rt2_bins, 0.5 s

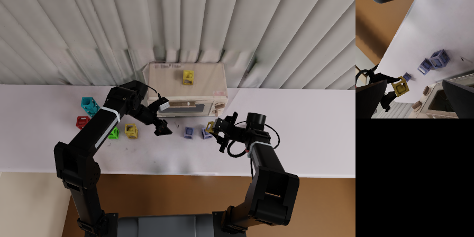R 365 -209 160, 45 66 -61, -89 41 -21, 44. L 351 -1 213, -17 -65 -74, 69 46 -56, 84. Camera 56 -47 960, 41 -1 -91, -1 -100 0

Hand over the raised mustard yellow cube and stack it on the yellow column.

0 118 168 141 134 114 146 180 125 109 132 104 146 153 0
